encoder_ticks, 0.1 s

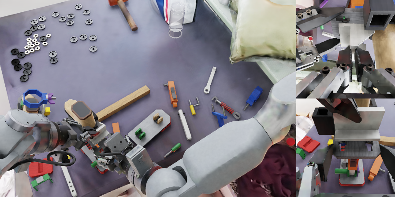R joints 14 57 -86 116 90 12 64, 516 11 198, 83 28 -49, 31 -95 -1, 66. L joints -37 -48 85 -94 107 -28 -26, 533 20 239, 21 -60 -77, 95 32 1, 8. Camera 107 52 1030, 50 -23 -84, -42 -91 0
2213,2694,1074,3366,3070,2185,2774,66,1622,1498,3019,975,3265,1727,1757,8

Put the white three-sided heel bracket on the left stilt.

2213,2694,1074,3366,3070,2185,2774,52,1624,1498,3021,975,3266,1730,1758,0
